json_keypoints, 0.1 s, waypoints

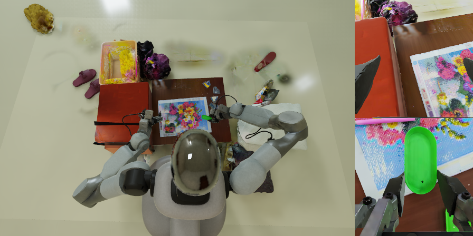R 443 -179 63, 12 45 -89, 97 -26 0, 36. L 426 214 265, 82 -10 -56, -15 -99 -4, 92. Camera -1 49 1401, 31 1 -95, 3 -100 0
{"right": {"points": [429.1, -232.2, 169.4, 416.1, -171.2, 63.1, 470.6, -185.9, 62.9]}, "left": {"points": [326.8, 226.7, 332.1, 417.1, 158.7, 263.1, 434.1, 269.5, 267.4]}}

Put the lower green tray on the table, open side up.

{"right": {"points": [417.7, -282.6, 170.6, 408.5, -221.9, 64.4, 456.8, -236.5, 63.9]}}
